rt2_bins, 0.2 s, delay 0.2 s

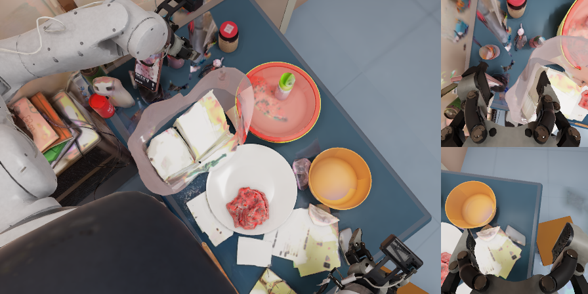R 461 -251 212, 81 10 -58, 13 -99 2, 121. L 398 397 236, 43 10 -90, 24 -97 1, 72. Camera 210 3 1032, 13 17 -98, 80 -61 0

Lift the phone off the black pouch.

0 128 128 128 128 128 128 0 115 144 129 129 130 135 102
